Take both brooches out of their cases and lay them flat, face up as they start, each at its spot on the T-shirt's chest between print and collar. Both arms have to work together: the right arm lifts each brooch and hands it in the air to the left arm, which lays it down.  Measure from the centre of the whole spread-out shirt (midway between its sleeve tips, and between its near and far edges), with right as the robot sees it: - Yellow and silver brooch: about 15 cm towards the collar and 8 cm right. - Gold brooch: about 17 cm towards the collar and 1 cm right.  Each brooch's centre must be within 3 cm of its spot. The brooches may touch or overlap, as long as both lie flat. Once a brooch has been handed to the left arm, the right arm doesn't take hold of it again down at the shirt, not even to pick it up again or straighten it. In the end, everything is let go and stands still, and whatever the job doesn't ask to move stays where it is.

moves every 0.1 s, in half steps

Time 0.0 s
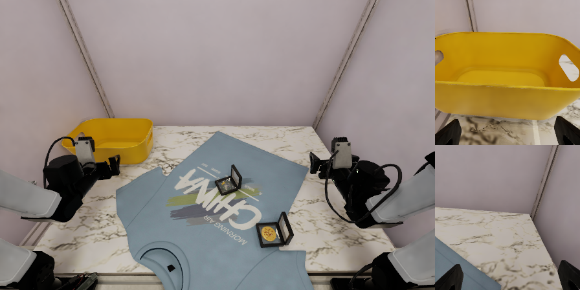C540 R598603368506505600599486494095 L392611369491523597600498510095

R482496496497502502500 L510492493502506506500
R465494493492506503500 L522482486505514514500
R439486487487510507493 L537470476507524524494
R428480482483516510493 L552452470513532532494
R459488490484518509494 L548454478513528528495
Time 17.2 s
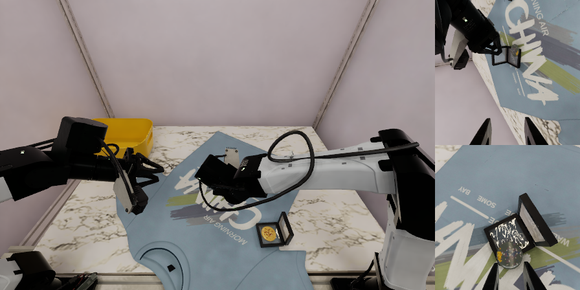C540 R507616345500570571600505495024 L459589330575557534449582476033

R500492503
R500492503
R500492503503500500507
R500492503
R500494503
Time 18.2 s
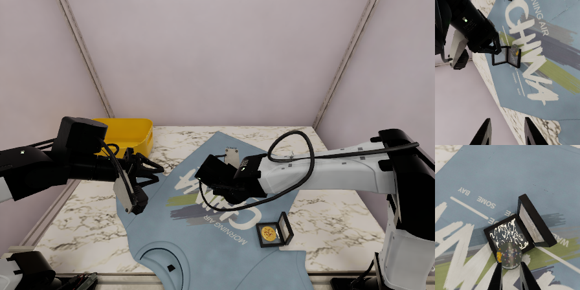C540 R507615345500570571600505495016 L459589330575557534449582476033

R498494501
R498494501501500502507
R498494501
R498494501
R498494501501500502507
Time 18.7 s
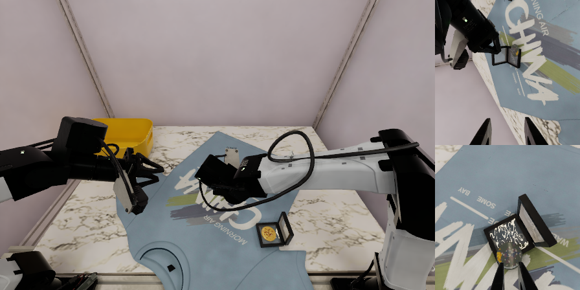C540 R507615345500570571600505495013 L459589330575557534449582476033

R498494501
R498494501
R498494501501500502507
R498494501
R498496501
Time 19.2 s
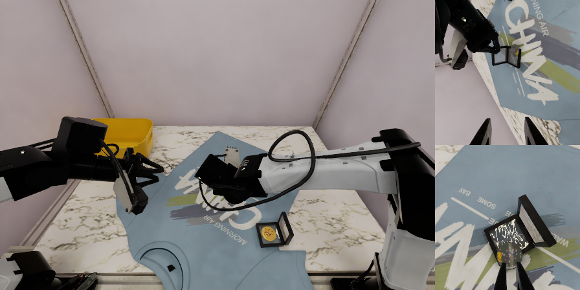C540 R507615345500570572600506495009 L459589330575557534449582476033

R498498501501500502507
hold
hold
R498498501502500499507
hold
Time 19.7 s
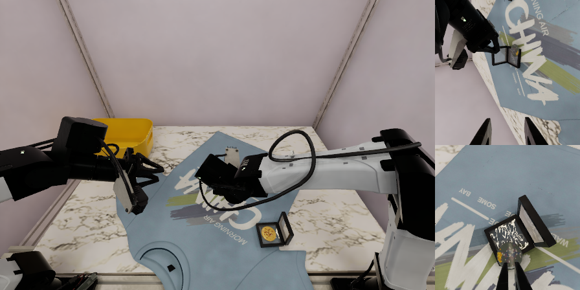C540 R507615345500570572600506495006 L459589330575557534449582476033

hold
R498500501500500500507
hold
hold
R498500501500500500507
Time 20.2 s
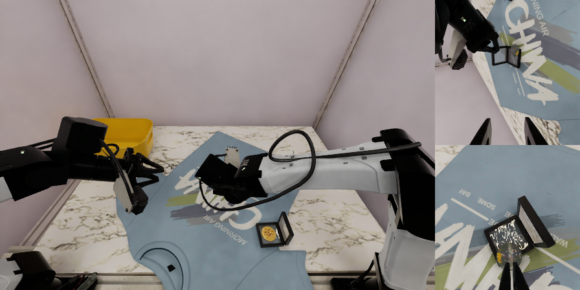C540 R507615345500569572600505494003 L459589330575557534449582476033

hold
hold
R498500501501500502507
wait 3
R498502501498508501514
R497504502496516501511
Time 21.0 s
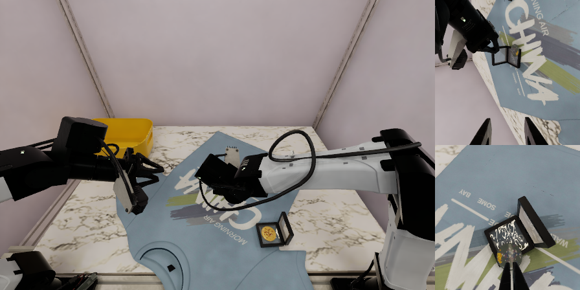C540 R507614345500569572600506493007 L459589330575557534449582476033

R497506502490528500527
R497516502488536497519
R505534497483542493533
R516546491479544488520
R522550489478546486523
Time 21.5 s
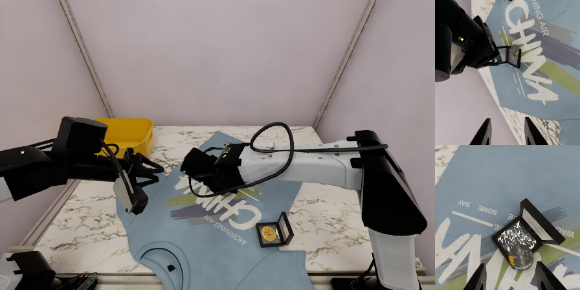C540 R503613348511573568596510473050 L459589330575557534449582476033

R525548490479544488511
R528544487482536488508
R530544486482528488500
R527542486482524488500
R520542490481524491500
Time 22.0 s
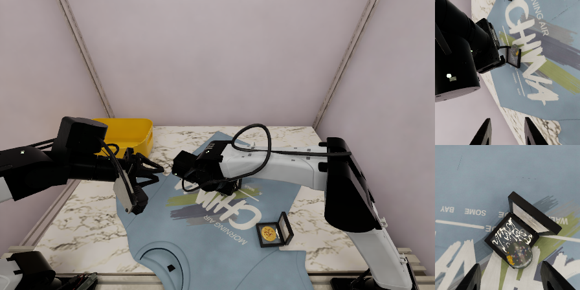C540 R503616348524575562590507456059 L459589330575557534449582476033

R517548493481524491500
R521548492481520491500
R522542489483514490500
R522534486483510490500
R516526488487506492500
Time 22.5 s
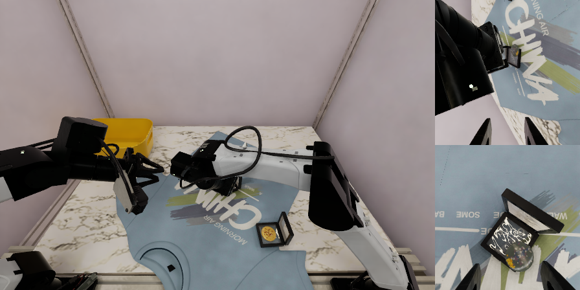C540 R504618348529576558586506449059 L459589330575557534449582476033

R513528488487504492500
R515530490487504492500
R515530490487504492500
R515530490487504492500
R513530488487504492500
R512530489487504492500
R513530491487504492500
R512530489487502492500
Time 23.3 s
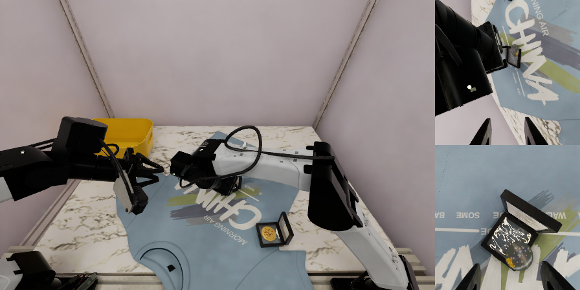C540 R504618348529576557585506448059 L459589330575557534449582476033

R512532489487502492500
R512532489487502492500
R512532489487502492500
R513532491487502492500
R513532491487502492500
R511528492487502492500
R511526492490502493500
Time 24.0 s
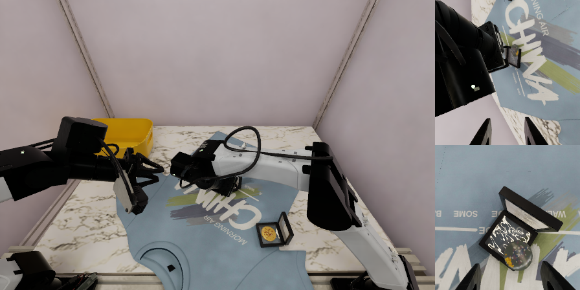C540 R504619348530577556585505448059 L459589330575557534449582476033

R511522492490502493500
R510520493491502494500
R510520493491502494500
R508520494491502494500
R508520494491502494500
R508520494491502494500
R508520494492502496500
R508518494492502496500
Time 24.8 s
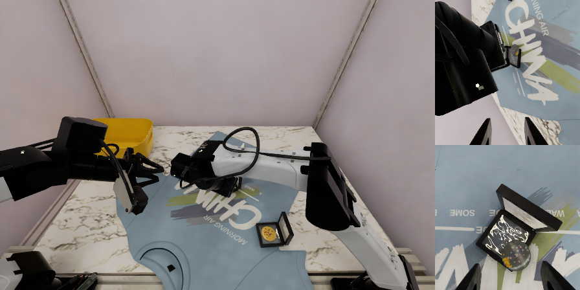C540 R505620348531578555585504448059 L459589330575557534449582476033

R508516494492502496500
R507514495494502495500
R508514497495502496500
R508512497495502496500
R508510497
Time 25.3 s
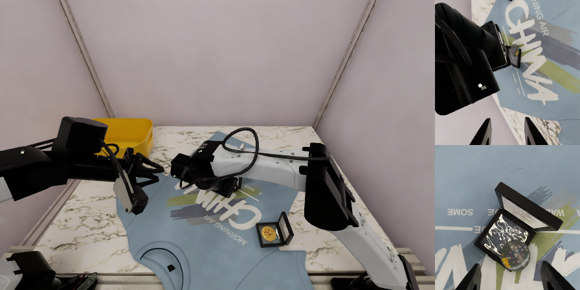C540 R505621348531578554585503447059 L459589330575557534449582476033

R507510495
R508514497
R510518497
R513522498
R516528498
R516526498495500496500
R513522501
R510518500
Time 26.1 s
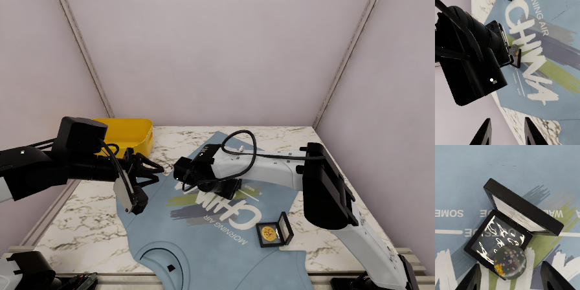C540 R507624348534578553585500447059 L459589330575557534449582476033

R508512501
R506508501
R501504502
R502508499
R503512498
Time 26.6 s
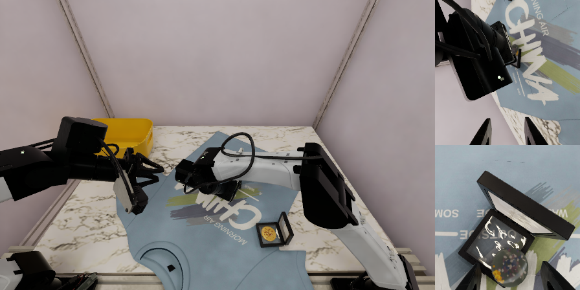C540 R507627348534578553584500446059 L459589330575557534449582476033

R503514498
R503514498
R503514498
R505516497
R505518497
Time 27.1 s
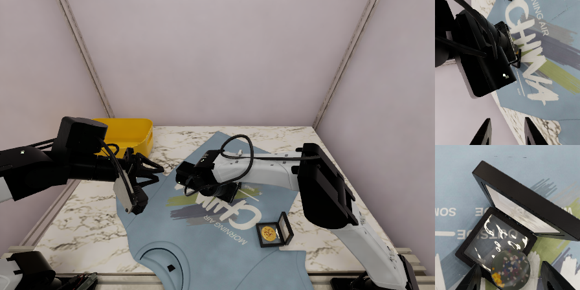C540 R507629348533578553584501446059 L459589330575557534449582476033

R505520497
R503520498
R503522498
R505524497
R507528495
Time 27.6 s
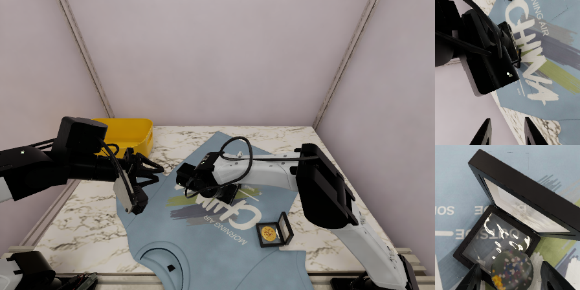C540 R507631348532578554584502446059 L459589330575557534449582476033

R507530495
R505530497
R505528497
R507526495495500496500
R509526496494500495500
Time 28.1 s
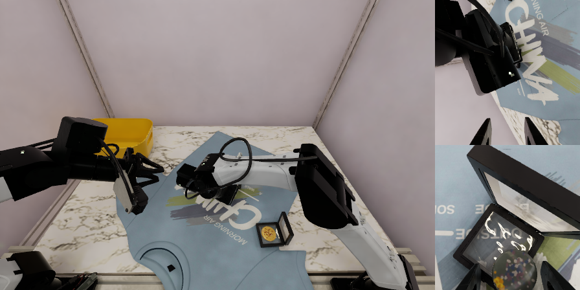C540 R507632349531578554584504446059 L459589330575557534449582476033

R511526495494500495500
R511524495494500495500
R508522494494498495500
R509522496494498495500
R509522496494500495500
R509522496494500495500
R509522496494500495500
R508522494494500495500
R508522494494500495500
R508520494495498496500
R508520494495498496500
R508520494495498496500
R500500500500500500500
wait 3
R500500500500500500495
R500500500500500500495
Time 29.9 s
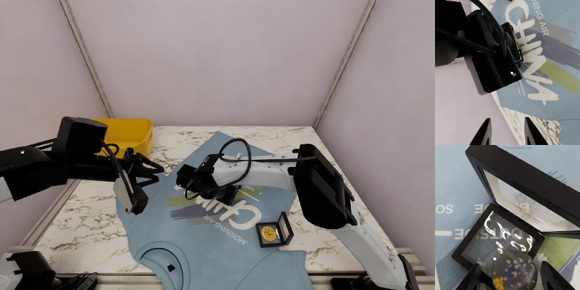C540 R507633349531578554584504446057 L459589330575557534449582476033

R500500500500500500494
R502500499500500500494
R502500499499500498495
R503500498499500498494
R503500498499500498494
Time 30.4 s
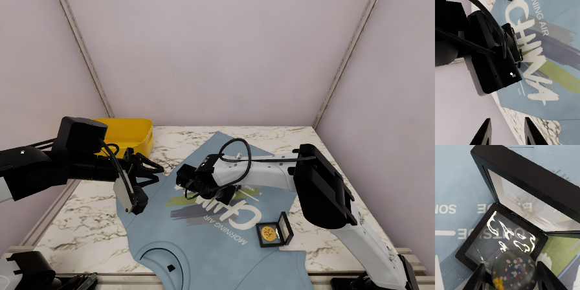C540 R506633349530578555584505446048 L459589330575557534449582476033

R503500498499500498494
R503502498499500498494
R503502498499500498494
R505502497499500498494
R505500497499500498494
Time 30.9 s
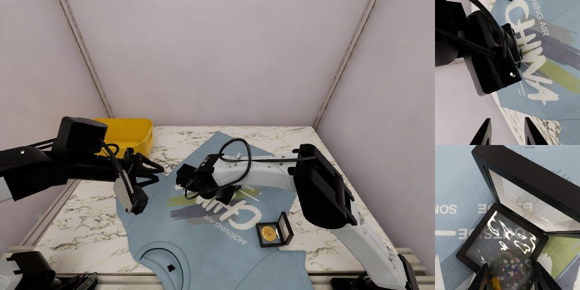C540 R506633349530578555584505446043 L459589330575557534449582476033

R505502497499500498495
R505502497499500498507
R505502497
R505502497
R505502497
R505500497
R503502498
R503502498
R505502497
R505500497
R505502497
R505502497
R505502497
R505502497
R505502497
R503500498
R503502498
R503502498
R503502498
R503500498
R503502498
R503500498
R503500498
R503500498
R503500498
R503500498
R503500498
R502488496
R501476494499498498500
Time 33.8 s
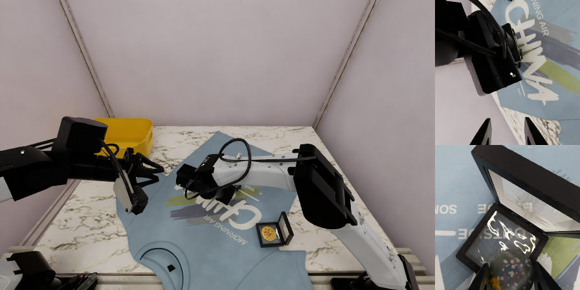C540 R506633349531578555584505446043 L459589330575557534449582476033

R497456490500492500500
R495436486503486500500
R486416483506474505500
R478398486511464512500
R465392486516456516500
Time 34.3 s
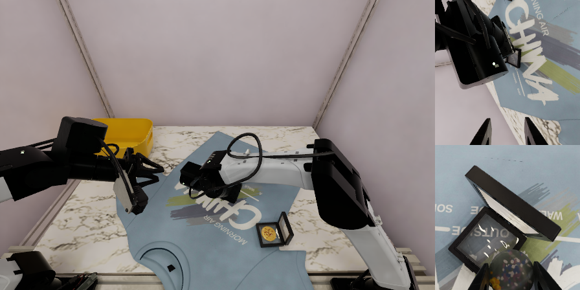C540 R510626346529578556589500454043 L459589330575557534449582476033

R453392487520450520500
R448404493521446522500
R449414494522444521500
R451426501524444523500
R450434502523442525500
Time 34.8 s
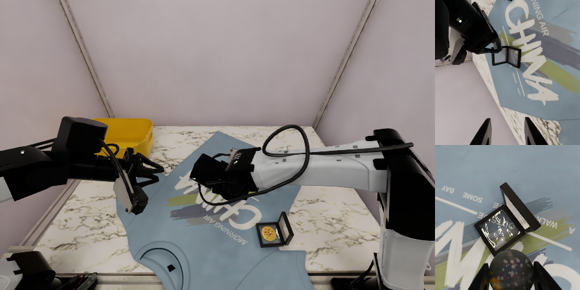C540 R510615341507575565598507482043 L459589330575557534449582476033

R448442500523442525500
R447444501523440528500
R444442504524440530500
R445442505524440530500
R443436506525440531500 L510502500500502500500
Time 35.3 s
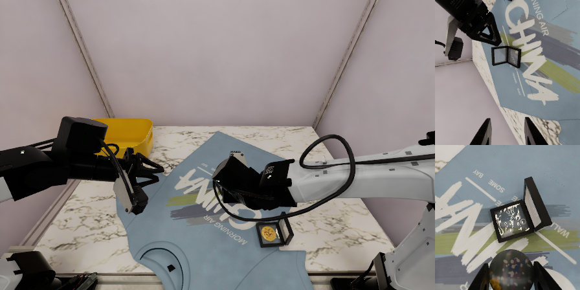C540 R510614337481572567598512515043 L459589330575557534449582476033

R447434508524442534500 L520504500500504500500
R449432507524440534500 L538506502500508500500
R447430506524440534500 L551508506500510500500
R446426504526438533500 L556504509502510499500
R448424500527438535500 L558496512503510498500
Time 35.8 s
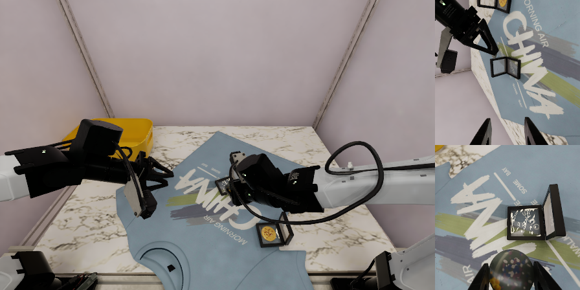C540 R510613336456567559588518545043 L466592328577558527446581479033

R450424496527438535500 L558492515505508497500
R452422495527436535500 L559494517505508497500
R452420495529436533500 L558496515505506497500
R454418494530436535500 L558498515503506498500
R456420490530436535500 L558496515503506498500
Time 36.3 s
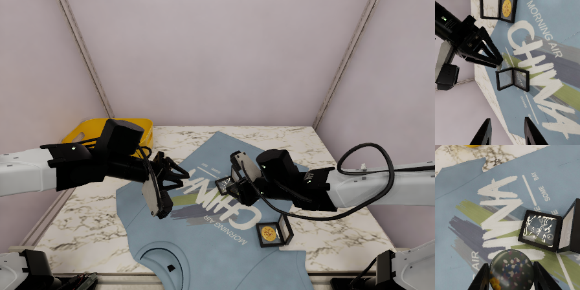C540 R510611335434560545569523569043 L477593328579558520444582484033

R458420486530434535500 L560496516503508498500
R460418485532434534500 L559498514503508498500
R464416484532434534500 L558500512503508498500
R465422486529448531500 L541498510503504498500
R467428484528450529500 L539496509503504498500
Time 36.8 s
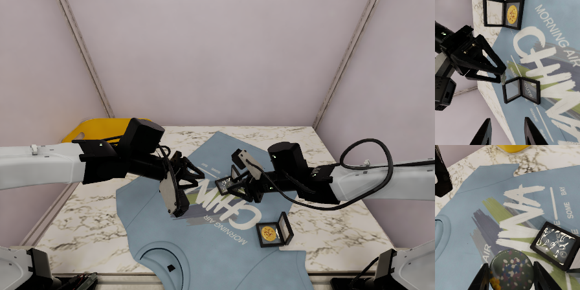C540 R509608333418551527543524587043 L486595329580558515444582487033

R470434485527452527500 L537496510503504498500
R472438488526454526500 L538496512503506498500
R475444496522464524500 L530498511
R473446497521468522500 L525498507
R472444498521470522500 L522496504503504498500
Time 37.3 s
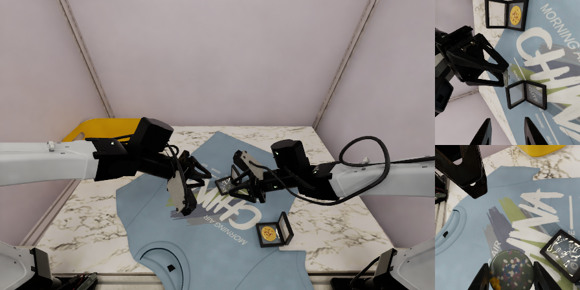C540 R509607330412546513526523594043 L491595330581558513443582489033

R474440501522472524500 L525496504503506498500
R474440504522472524500 L526498506
R473438507522472524500 L526500506
R473438507524472523500 L527498503502506499500
R474440509522478521500 L520496503
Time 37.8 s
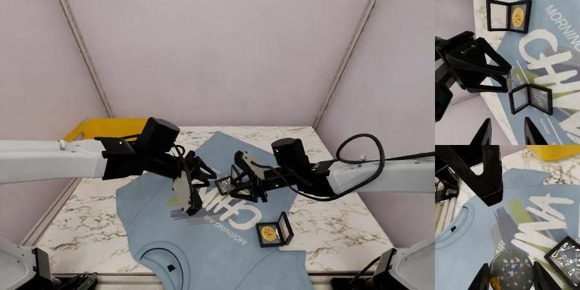C540 R509606329410543505516521596043 L495596330581558512443582491033

R476444507518482519500 L512496503
R477448509517486517500 L507498503
R478448511514488517500 L506498501
R478450511514490517500 L506498501
R478452514513490515500 L506498501
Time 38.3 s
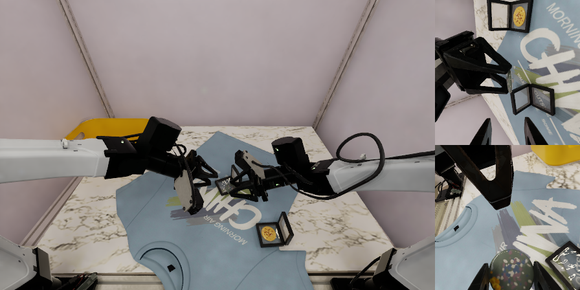C540 R508605329409541503512520597043 L495595330581557512443582491033

R479452512513492515500 L506498501
R478452514513492515500 L506498501
R479454512513492515500
R479454512513492515500
R479454512513492515500
R479454512513492515500
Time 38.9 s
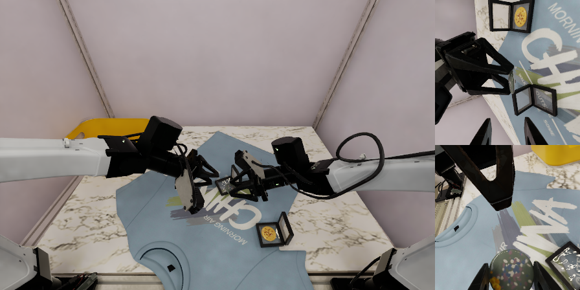C540 R508604329409541503512520597043 L496595331581557511444582492033

R479452512513492515500
R481456511513492515500
R486466508511494512500
R489476505509496509500
R492480506507498507500
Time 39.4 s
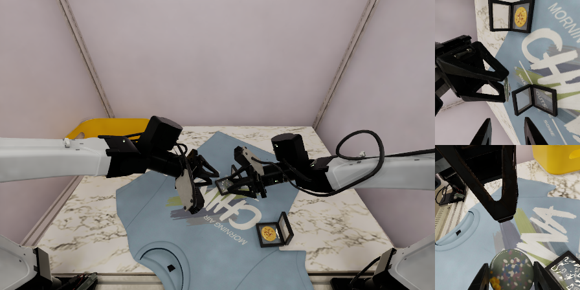C540 R507601329408538502509518598043 L496595331581557511444582492033

R490480507507498507500
R490480507507498507500
R490480507507498507500
R492480506507498507500
R492480506507498507500
R492482506507498507500
R493484505506498505500
R493484505506498505500
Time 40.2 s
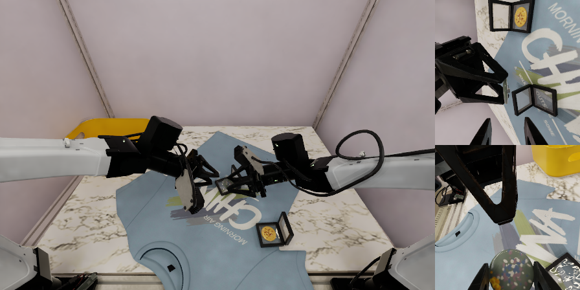C540 R506601330407537502509517598043 L496595331581557511444582492033

R493486505506498505500
R493486505506498505500
R497494502502498503500 L509506499
R500502500500500500500 L520512498
L530516498
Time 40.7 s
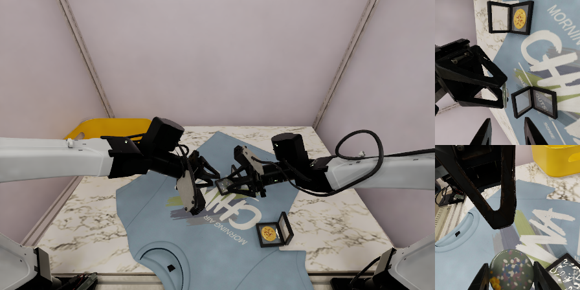C540 R506601330407537502509517598043 L498596330581558509443582492033

L533514501
L529508509502496496500
L521502512502492496500
L518500514502492496500
L518500514502492496500
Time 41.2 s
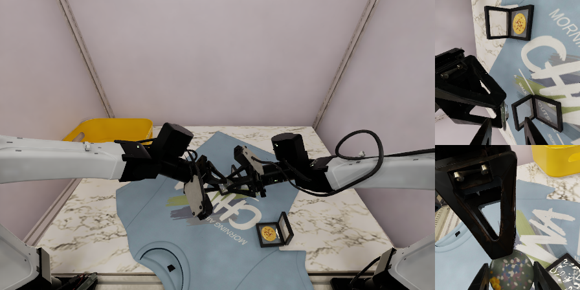C540 R506601330407537502509517598043 L502599329581558508443582494033

L518502514500492497500
L518504514500492497500
L515504514502492499500
L511500512502490499495
L507496513500490497495
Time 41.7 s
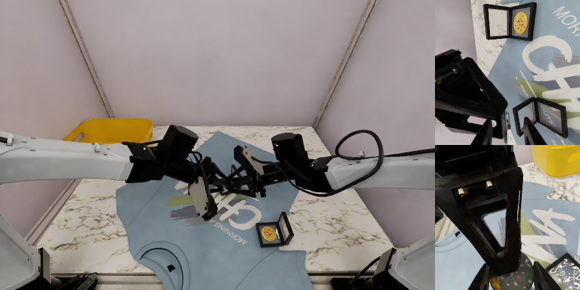C540 R506601330407537502509517598043 L505601329581557508443582494030

L504494512500490497494
L502494513500492497500
L499496513499492498500
L499496513500492500500
L499496513500492500500
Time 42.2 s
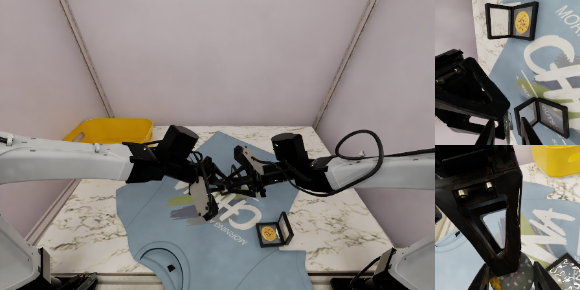C540 R506601330407537502509517598043 L505600329582557508443582494026

L499496513499492498500
L498500511500492500495
L497502510498492501495
L497502510498492501494
L497502510498492501494
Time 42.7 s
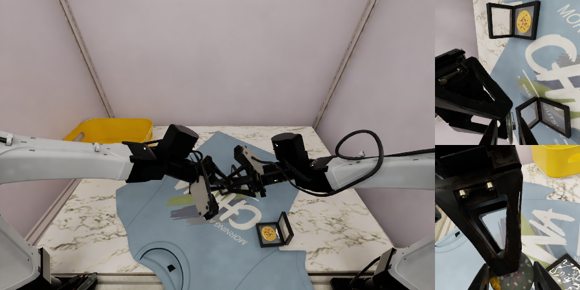C540 R506601330407537502509517598043 L506600329582557508444582495020

L497502510498492501494
L497502510500492500494
L497502510500492500494
L497500507500494500495
L499500506499496498495
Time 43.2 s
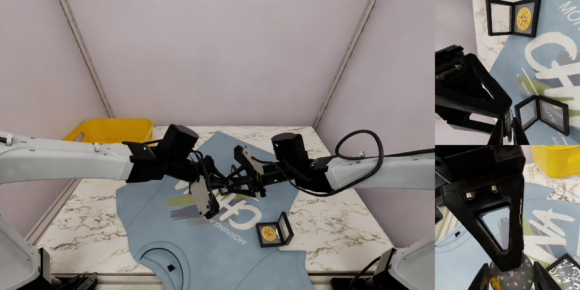C540 R506601330407537502509517598043 L505600330582557510443582493009

L498500504499496498495
L500500503499498498495
hold
hold
hold
L500500503499498498507
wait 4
R500500500499500498515
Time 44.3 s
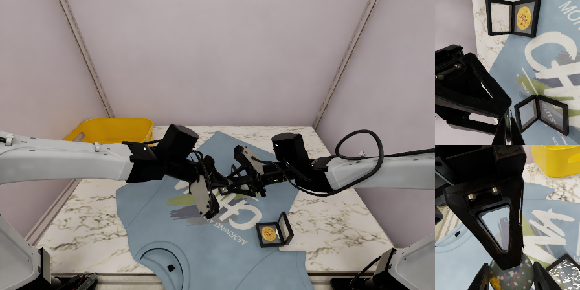C540 R506600330407537502509517598044 L505600330582557510444582493004

R500500500499500498515
R500500500499500498511
R500500500 L497506500
L496508498
L496508498
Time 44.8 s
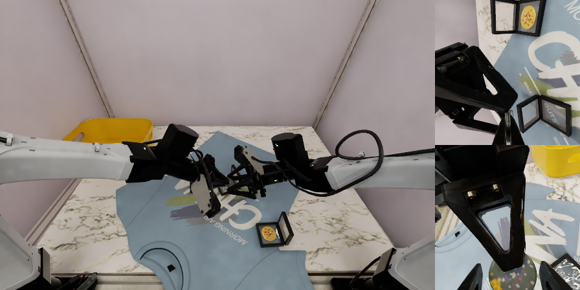C540 R506601330407537502509517598056 L506599331582556511445583492004

R512492499 L496508498
R523484501 L496508498
R539470499500504500500 L498508497
R550454498 L497508495
R553452492501508502500 L494518482499500506500
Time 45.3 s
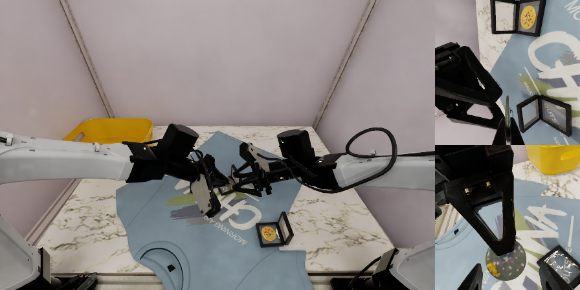C540 R511598332408538505513517598056 L506599331582556511445583492004

R551464486497512500500 L495528469499498508500
R545486480492518496500 L492544447499494513500
R540500484490526493500 L492548430499492516500
R537506490489536491500 L491546425500490514500
R533506494489542491500 L490532431502486513500
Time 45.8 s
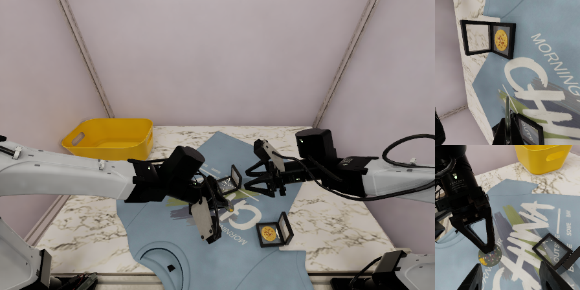C540 R519594329410540516524517596056 L505612318575565509436576488004

R532506497489546491500 L490522438504484509500
R529508496489548491500 L491518440506484508500
R533510498489550491500 L491522443506484508500
R536512502489550491500 L490526445504484509500
R537512503489552491500 L491526460505484507500
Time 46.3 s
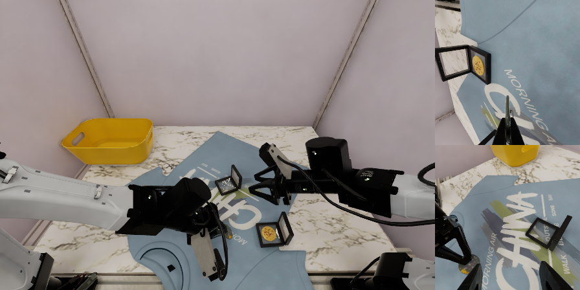C540 R523595326418546534546519587056 L504621304568572513430570485004

R537512503489552491500 L492530471503486505500
R538512502489552491500 L492532486504488502500
R540514501491554491500 L495538496504492502500
R541516503491554491500 L496540501504494502500
R538518502491556491500 L497538502
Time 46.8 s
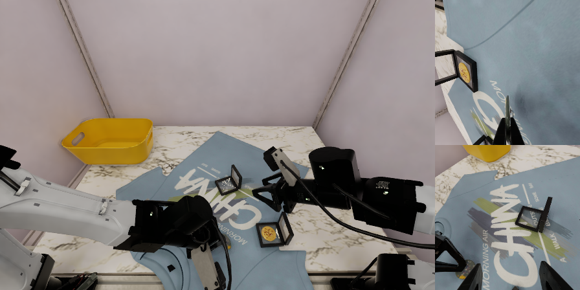C540 R527596323431553550566519572056 L503628301566573516429568482004

R536518502491556491500 L497528502
R532518499491558491500 L500522500
R529512499494558492500 L500514500
R523508501495560493500 L497512500
R520500503498560497500 L493510497502500503514
